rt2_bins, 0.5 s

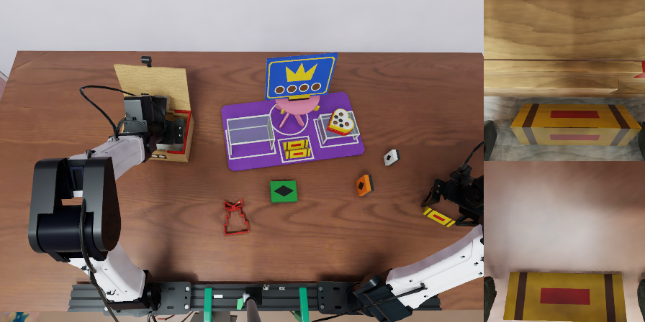R 211 -518 17, -22 15 -96, -52 -85 -1, 94. L 458 256 41, 61 -5 -79, -8 -100 0, 93. Camera 67 36 793, 35 -1 -94, 0 -100 1

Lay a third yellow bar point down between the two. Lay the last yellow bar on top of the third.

0 128 128 127 128 128 127 109 128 130 128 127 128 128 111
